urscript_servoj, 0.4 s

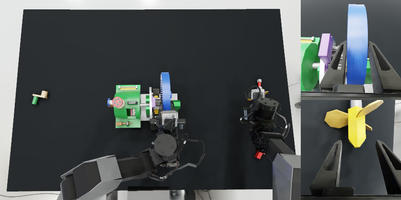R joints -6 90 -54 -9 -23 -18, 411 -432 69, 51 -47 -72, -4 -85 52, 44. L joints -69 118 -86 -45 68 10, 401 -49 199, 93 1 -38, 1 -100 1, 26. Camera 325 3 853, 14 0 -99, 0 -100 0
servoj([-0.0997, 1.5725, -0.9355, -0.1547, -0.4063, -0.3157]) # right
rq_move(135) # right
servoj([-1.1987, 2.0661, -1.4951, -0.7886, 1.1847, 0.1695]) # left
rq_move(184) # left

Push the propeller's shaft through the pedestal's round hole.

rq_move(134) # right
servoj([-1.2066, 2.0728, -1.4513, -0.8425, 1.1920, 0.1730]) # left
rq_move(255) # left
